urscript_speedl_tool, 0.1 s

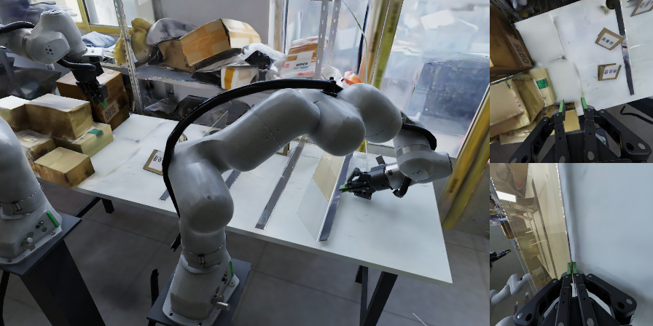R 358 747 904, -76 56 33, 52 83 -23, 6. L -562 512 1142, 10 98 19, 88 0 -47, 40. Camera 775, 0 57 82, 100 0 0

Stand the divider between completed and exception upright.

speedl(in_tool([0.002, 0.010, 0.007, 0.00, 0.00, 0.00]), a=5) # right
rq_move(255) # right
speedl(in_tool([0.000, 0.000, 0.000, 0.00, 0.00, 0.00]), a=5) # left
rq_move(137) # left
